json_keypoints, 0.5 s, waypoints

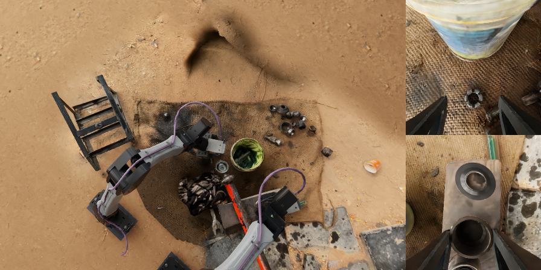R 444 -286 170, 30 -20 -93, -57 -82 -1, 42. L 496 23 67, 32 -59 -74, -89 -46 -1, 55. Camera 301 -58 1100, 20 16 -97, 63 -77 0
{"right": {"points": [407.8, -261.8, 281.8, 461.8, -260.1, 170.2, 426.5, -311.1, 169.6]}, "left": {"points": [457.7, 93.3, 156.7, 462.7, 5.5, 66.9, 528.9, 39.9, 68.0]}}

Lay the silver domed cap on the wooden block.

{"right": {"points": [406.1, -261.6, 289.0, 461.8, -266.8, 179.1, 428.5, -313.2, 179.2]}, "left": {"points": [456.4, 92.2, 153.1, 458.9, 4.7, 62.8, 525.4, 39.3, 62.3]}}
